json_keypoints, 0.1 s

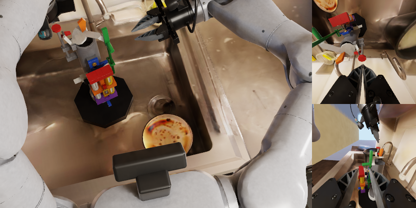R 470 -44 426, -12 97 -21, 99 12 0, 25. L 527 164 470, 43 0 -90, 0 100 0, 0. Camera -71 19 1115, 43 -9 -90, -21 -98 0
{"right": {"points": [483.9, -160.7, 451.3, 447.2, -47.0, 425.7, 492.1, -41.5, 425.8]}, "left": {"points": [475.4, 163.6, 578.7, 526.6, 174.0, 470.1, 526.6, 154.0, 470.1]}}

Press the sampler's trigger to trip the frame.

{"right": {"points": [483.9, -160.7, 451.1, 447.0, -47.1, 425.7, 492.3, -41.5, 425.8]}, "left": {"points": [476.2, 162.4, 576.1, 527.5, 172.8, 467.6, 527.5, 152.8, 467.5]}}
